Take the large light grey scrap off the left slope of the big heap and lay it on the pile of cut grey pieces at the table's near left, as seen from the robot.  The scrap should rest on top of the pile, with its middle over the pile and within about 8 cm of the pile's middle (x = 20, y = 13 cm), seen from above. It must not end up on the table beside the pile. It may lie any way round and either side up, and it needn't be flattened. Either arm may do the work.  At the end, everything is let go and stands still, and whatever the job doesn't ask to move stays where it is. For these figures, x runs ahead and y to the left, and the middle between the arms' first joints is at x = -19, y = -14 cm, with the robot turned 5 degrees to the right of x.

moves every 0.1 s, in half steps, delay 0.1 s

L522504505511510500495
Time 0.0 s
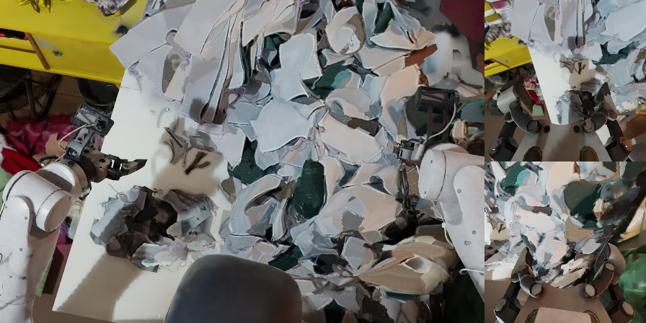C567 R586763369508582557599501485121e608737264 L439792387544557569585498448121e385803286

L543510514522522501495
L553522511522524501491e501506482
L551522512522524501494e501506487
L551522512523526503491
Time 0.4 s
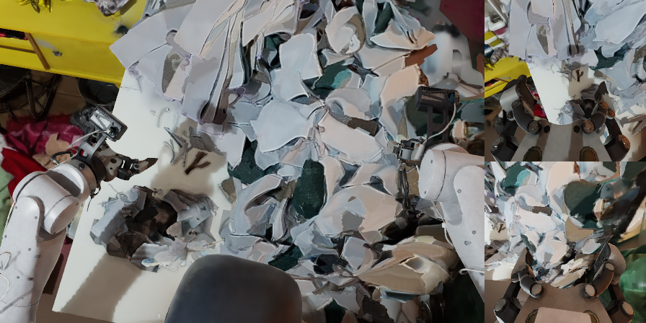C567 R586763369508582557599501485121e608737264 L447792390554546571577508437113e386804284

L552520514522524501494
L554520513524524500491
L554518513524524500494
L552518514522524501491
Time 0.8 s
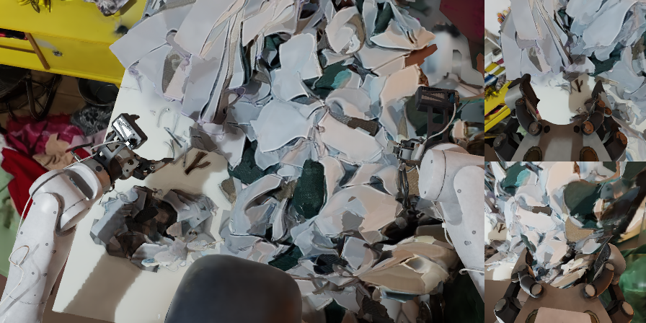C567 R586763369508582557599501485121e608737264 L458795393566533568564523427103e388806284

L552516514524526500494
L552516514525526502491
L552518514524524500494
L555516515524524500491
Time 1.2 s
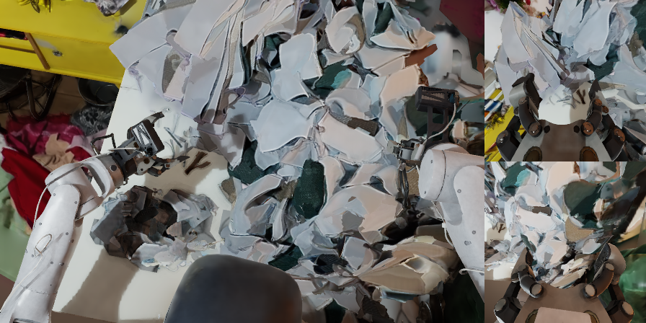C567 R586763369508582557599501485121e608737264 L468798396577522559549538422093e391806289

L555518515523524503494e496480545
L555514515525526502491e492472552
L550518515526526504494
L529514511512514503500
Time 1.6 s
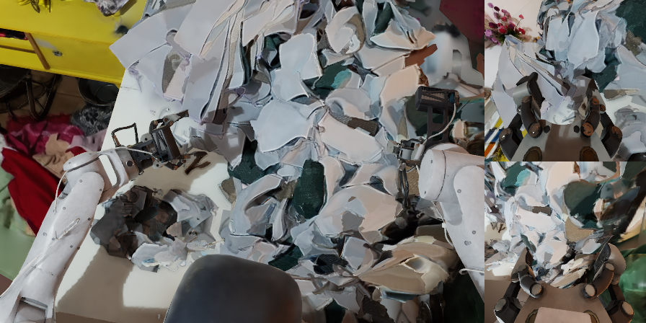C567 R586763369508582557599501485121e608737264 L480800398587512547535553423082e392803297

L526510510512512501494
L532508508515516500494
L533512510514514502500e508480538
L520506506509508500500e502484523
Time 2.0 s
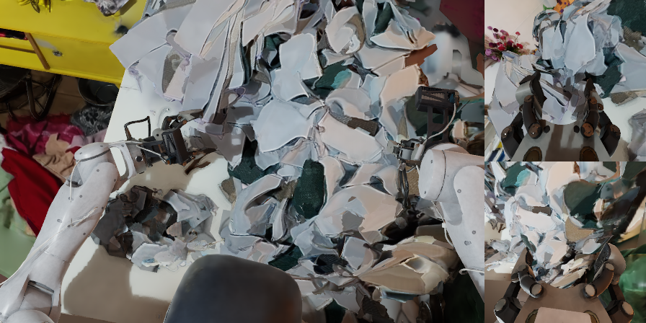C567 R586763369508582557599501485121e608737264 L486802400592508539527561426076e395801303

L515508504507508501494
L515508504508508503494
L516506506507506501500
L515504504506506499500
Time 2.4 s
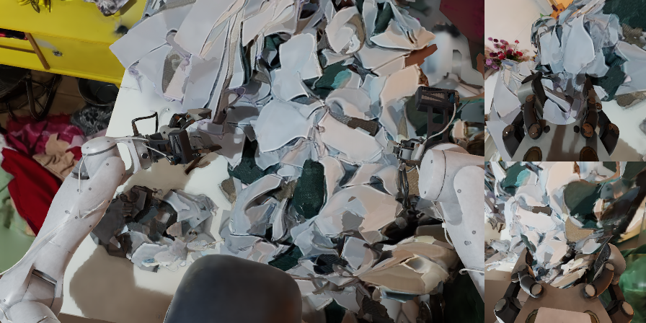C567 R586763369508582557599501485121e608737264 L489803401594506534522566428070e396799308

L514506502505506502500
L515504504507506501500
L515502504506506499500
L512506501504506500500
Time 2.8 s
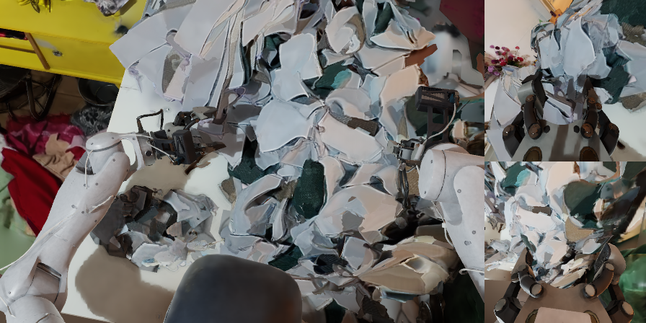C567 R586763369508582557599501485121e608737264 L491803402595505531519569431070e398798311

L507504501
L503502501
hold
hold
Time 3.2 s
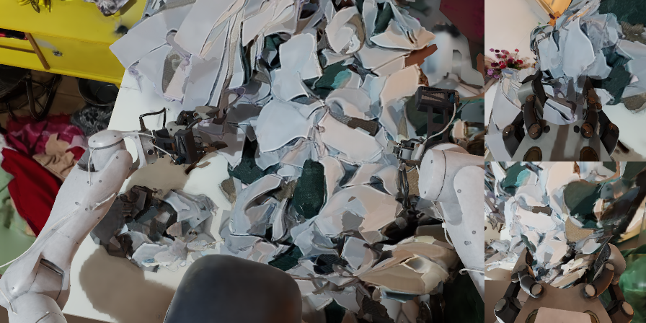C567 R586763369508582557599501485121e608737264 L492804402596504529518571431070e399797313

hold
L519512503512502508500
L533524505526506515500
L540528506530510517500
L539530509530508517500
L539528509530508517500
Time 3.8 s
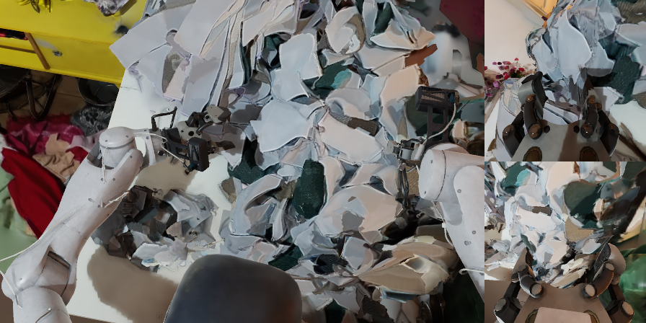C567 R586763369508582557599501485121e608737264 L498809403596509526507583445070e403795316

L540530506530508517500
L539524509530508517500
L536520508524508515500
L524512505515504509500
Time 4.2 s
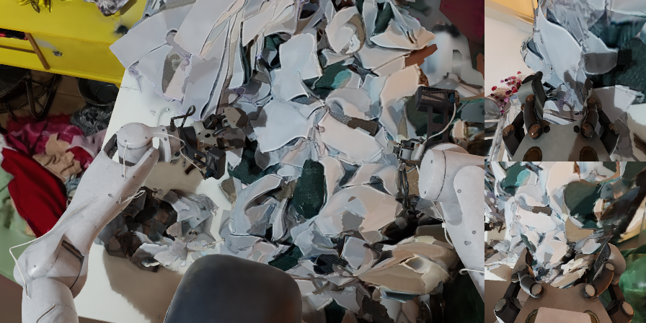C567 R586763369508582557599501485121e608737264 L506814405596516523493593464070e408793321

L519506504505502502500
L520506506
L522504505
L512502503
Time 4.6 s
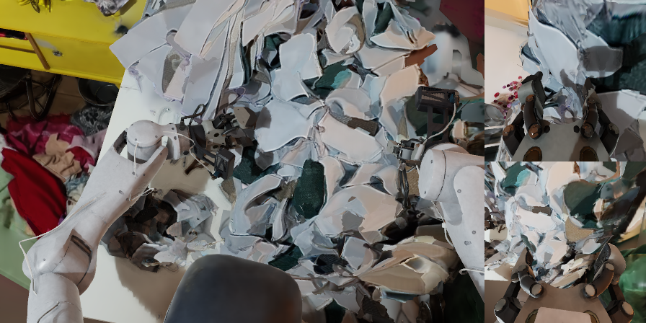C567 R586763369508582557599501485121e608737264 L510816406596517523491594468070e412793323

L510502502
L510500502
L514500502
L512502503
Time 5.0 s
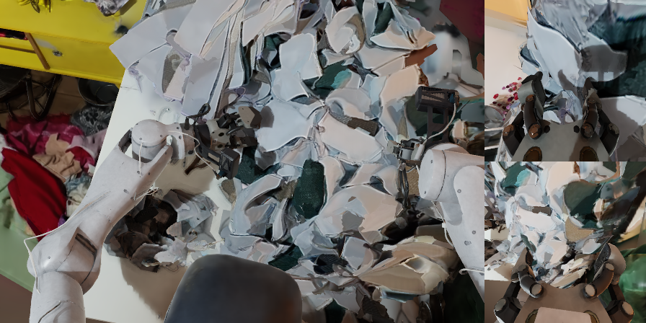C567 R586763369508582557599501485121e608737264 L513816407596517522491594468070e414792323

L512502503
L510502502
L505500502500498500460
L501500502501498502460
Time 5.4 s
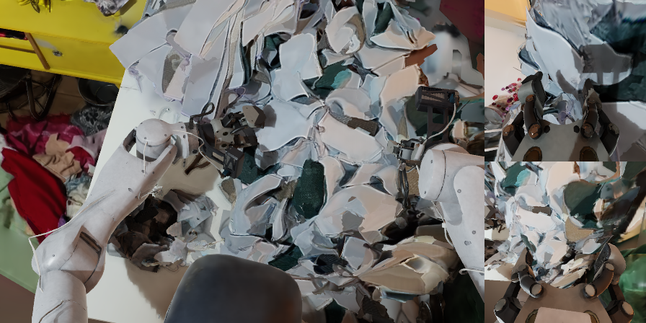C567 R586763369508582557599501485121e608737264 L515816407596517522491594468070e416792324

L500500500500500500460
L498500501500500500462
L498502501500500500473
L500500500500500500488
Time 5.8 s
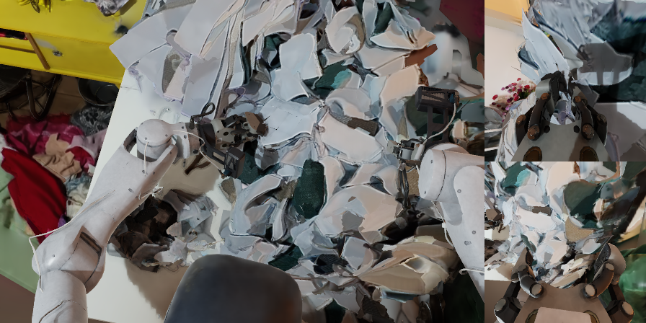C567 R586763369508582557599501485121e608737264 L515816407596517523491594469012e416792324

L500500500500500500489
L500500500500500500489
hold
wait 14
L485470496499500503490
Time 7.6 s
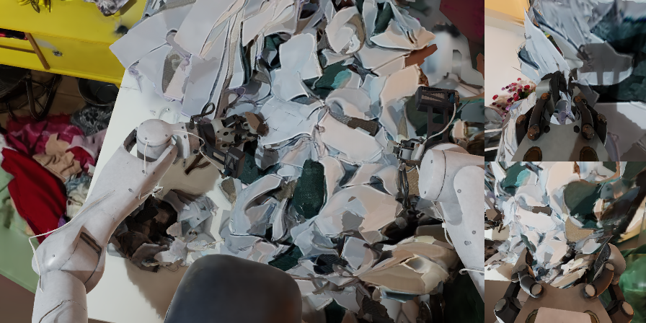C567 R586763369508582557599501485121e608737264 L515816407596517523491594469012e415792324

L469442494
L457424493502498504490
L453432488502496504491
L448446477502496505491
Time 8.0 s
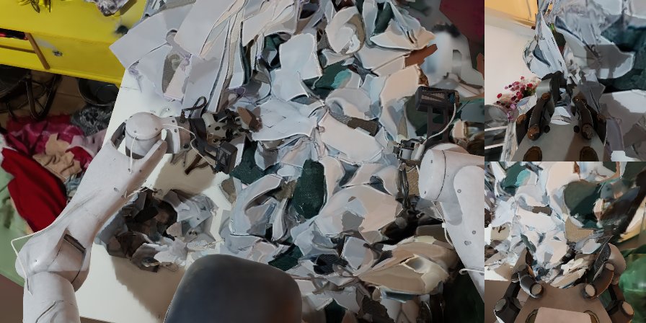C567 R586763369508582557599501485121e608737264 L509806405595520523488594467010e408790323

L440466470501496506491
L444476468502498505491
L444482468502498505491
L441482465501496506491
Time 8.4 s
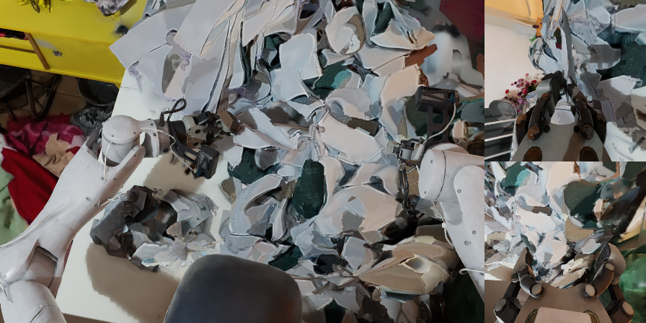C567 R586763369508582557599501485121e608737264 L498799400594524526485594468010e395789317

L443484466501496506491
L442486464501498508491
L440486463501498508491
L441486467501496506491
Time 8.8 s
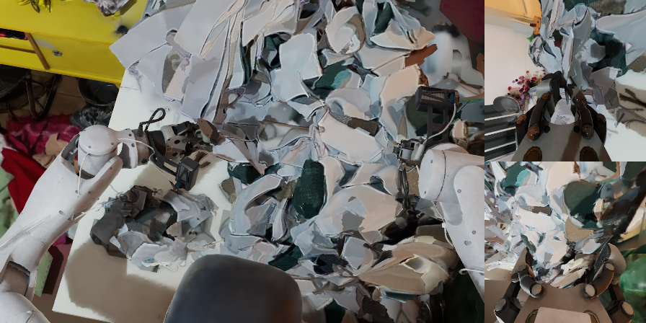C567 R586763369508582557599501485121e608737264 L487796392592529528481593468010e384785310

L441494465501496506491
L437500462501496508491
L441502467500498509491
L441506467500498509491
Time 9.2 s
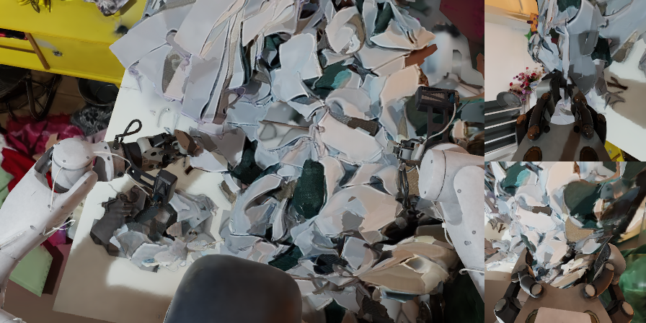C567 R586763369508582557599501485121e608737264 L475795385590533530477592468010e372778302

L438510464501496508491e448422457
L441516465500496509491e454410461
L441522465499498512491
L438520464499498512491
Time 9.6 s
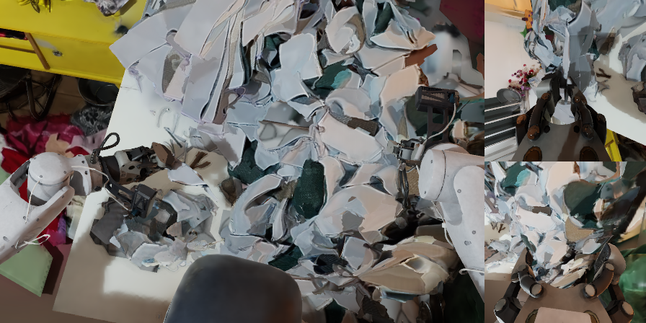C567 R586763369508582557599501485121e608737264 L463796379587536532474591468010e364761294

L442522464499498512491
L441544461497500517491
L435548463497498512491
L447534473497498508491
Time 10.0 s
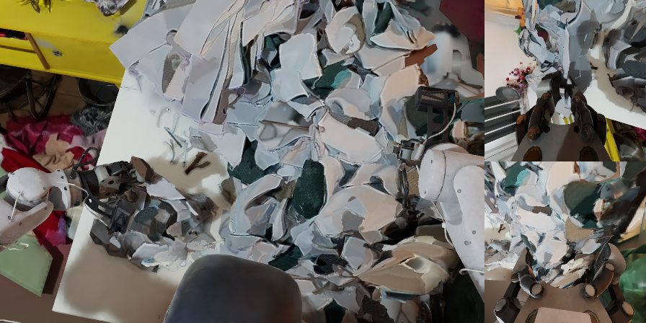C567 R586763369508582557599501485121e608737264 L452800372585541534469590469010e364730294

L452538475499498507491
L450542476
L458540479
L456542485500500504491
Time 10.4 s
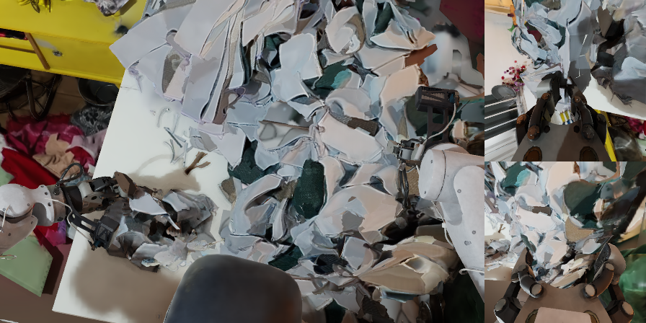C567 R586763369508582557599501485121e608737264 L443806368583544534466589468010e365724293

L453546484501500506491
L460544485
L468536488
L471532493
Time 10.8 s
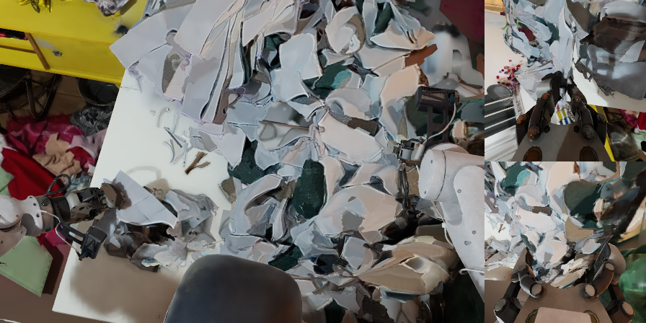C567 R586763369508582557599501485121e608737264 L434815365582546535464588469010e365725293

L473532494
L485518496
L488514497
L486514498
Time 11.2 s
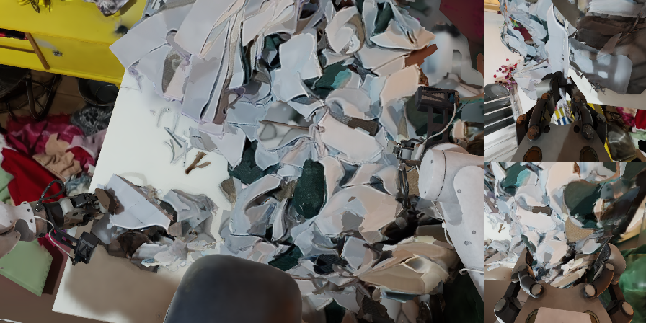C567 R586763369508582557599501485121e608737264 L430819364582546535464588468010e364728293

L486516498
L489514496
L490512498
L490512498
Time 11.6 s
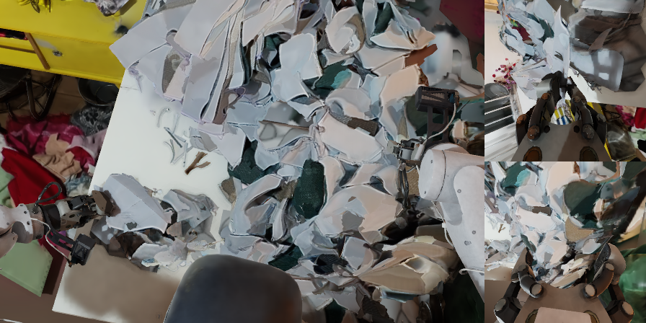C567 R586763369508582557599501485121e608737264 L428822363582546535464588468010e364730293

L490512498
L492512497
L495508498
L497502499
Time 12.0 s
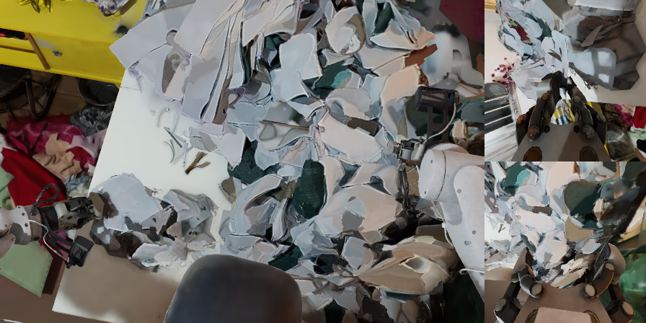C567 R586763369508582557599501485121e608737264 L426824363582546535464588468010e364731293

hold
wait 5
L500502500500500500517
L500502500500500500517
L500500500500500500513
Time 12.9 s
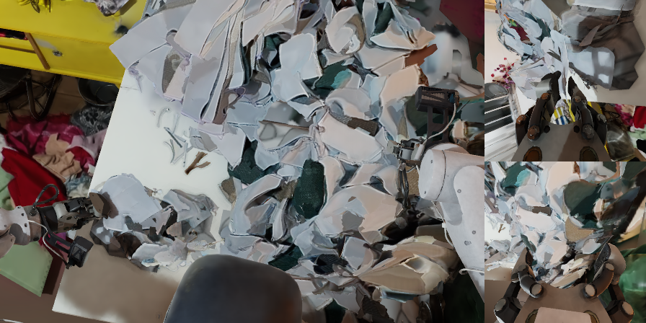C567 R586763369508582557599501485121e608737264 L426824363582546535463588468017e364731293

hold
hold
hold
hold
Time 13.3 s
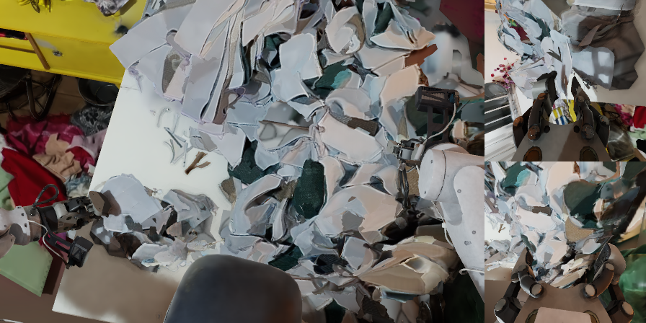C567 R586763369508582557599501485121e608737264 L426824363582546535463588468025e364731293

L483490492500500500509
L467480484500500500509
L458472484501500502514
L460468485501500502510
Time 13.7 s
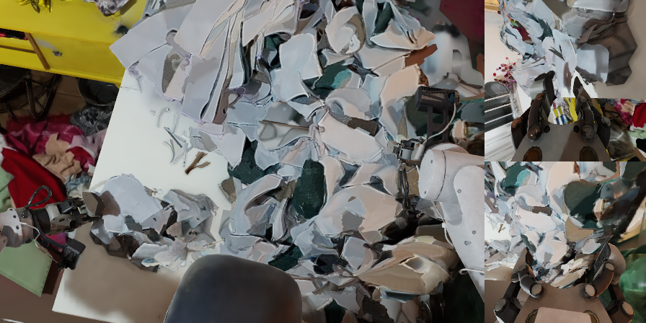C567 R586763369508582557599501485121e608737264 L422821361582546534464588469034e365727293

L468448488498498501520
L474432490498498501515
L479420492501500502523
L479420492501500502515
